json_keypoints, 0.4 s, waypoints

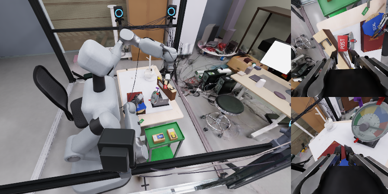R 312 263 134, 48 74 -47, 60 -67 -44, 13. L 526 212 296, 1 6 -100, -97 24 1, 29. Camera 126 -650 1070, 17 68 -71, 97 -23 1
{"right": {"points": [254.2, 174.4, 189.7, 302.2, 274.4, 141.1, 322.3, 252.1, 126.5]}, "left": {"points": [524.9, 204.9, 415.6, 501.8, 217.7, 296.0, 549.4, 205.8, 295.6]}}

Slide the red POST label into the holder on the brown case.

{"right": {"points": [254.1, 174.5, 189.5, 302.0, 274.8, 141.1, 322.4, 252.0, 126.2]}, "left": {"points": [563.7, 239.5, 411.1, 554.3, 247.0, 291.2, 573.9, 251.1, 291.6]}}
